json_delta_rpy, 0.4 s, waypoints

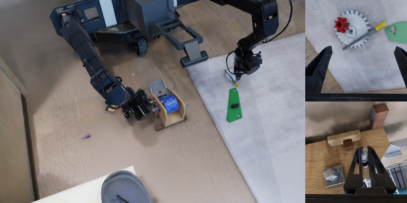R 225 -112 80, -22 50 -84, -97 1 26, 10. L 253 394 122, -8 32 -95, 82 -51 -24, 92. Camera 806 -337 1129, -47 20 -86, 39 92 0

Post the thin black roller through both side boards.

{"right": {"position": {"x": 0.3, "y": 5.5, "z": -0.8}, "rotation": {"roll": -0.1, "pitch": -0.1, "yaw": 0.0}, "grip": 0.00}, "left": {"position": {"x": 0.0, "y": 0.0, "z": -0.1}, "grip": 1.00}}
